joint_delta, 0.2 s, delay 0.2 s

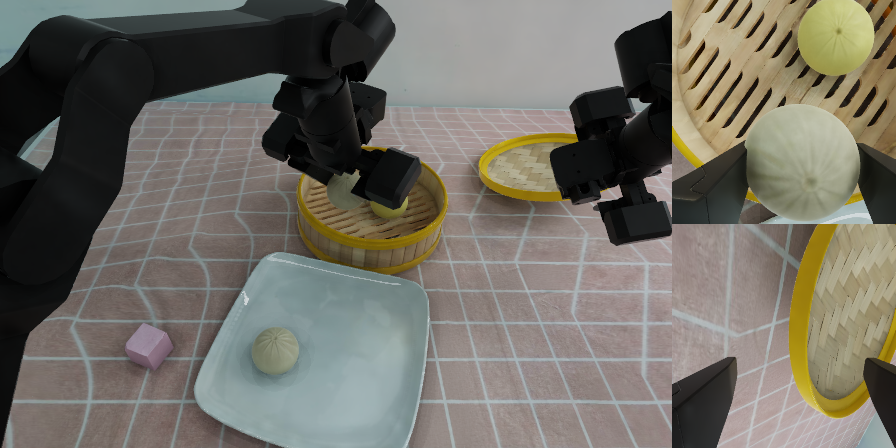R joints 5 103 75 -30 12 -95, 452 -306 115, 54 -17 -83, 84 15 52, 62. L joints -32 126 114 -56 0 1, 435 26 111, 31 -20 -93, -55 -83 0, 48. Camera -4 53 475, 72 -2 -70, -1 -100 3

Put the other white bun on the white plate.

R496508501508497496467 L494482476504499499499
